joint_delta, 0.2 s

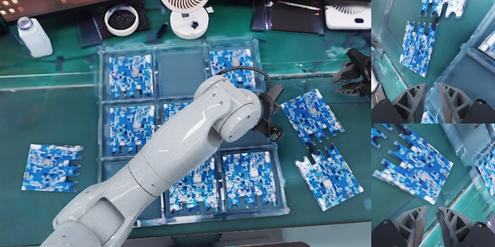R joints -65 -34 75 -74 -11 -57 83, 437 -377 72, 14 43 -89, 60 68 42, 19. L joints 62 -90 -37 -93 61 2 -74, 374 -197 69, 24 -54 -81, -51 64 -58, 15. Camera 88 24 805, 35 -2 -94, -7 -100 0

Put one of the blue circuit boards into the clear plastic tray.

R586596283484435480300499 L448446536587501463493499
